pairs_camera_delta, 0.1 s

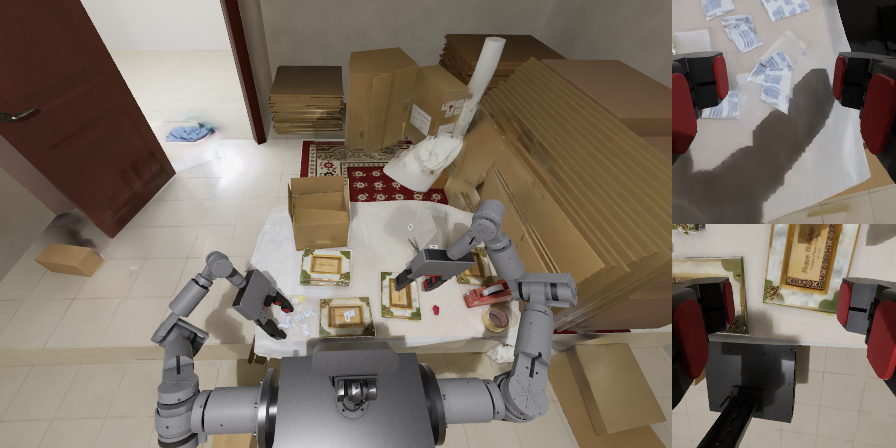R 311 250 1096, -18 52 83, 98 7 17, 106. L -229 444 1219, 46 70 54, -18 67 -72, 106. Camera 1256, 2 -64 -77

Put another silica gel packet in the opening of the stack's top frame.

R: position x=-2 y=+3 z=+0 rotation rx=-0.4 ry=-0.1 rz=-0.4 grip=-1 | L: position x=-14 y=+0 z=+0 rotation rx=-0.3 ry=-0.8 rz=-0.5
